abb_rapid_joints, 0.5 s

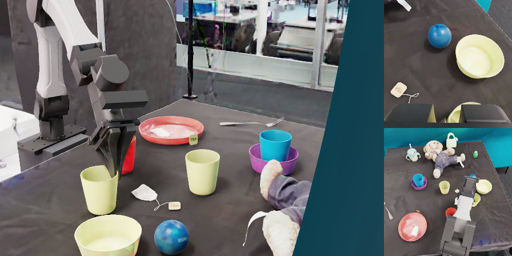R joints -22 101 66 -10 7 -3, 403 -190 74, 60 -38 -70, -42 -90 12, 5. Camera 1081 -919 568, -52 77 -37, 83 56 0
MoveAbsJ [-22.3,100.6,65.9,-10.1,6.9,-3.0], vmax, fine, tool0;
g_MoveTo 5.1;

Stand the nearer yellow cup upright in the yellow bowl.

MoveAbsJ [-22.2,98.0,71.6,-17.8,7.0,-2.6], vmax, fine, tool0;
g_MoveTo 0.0;
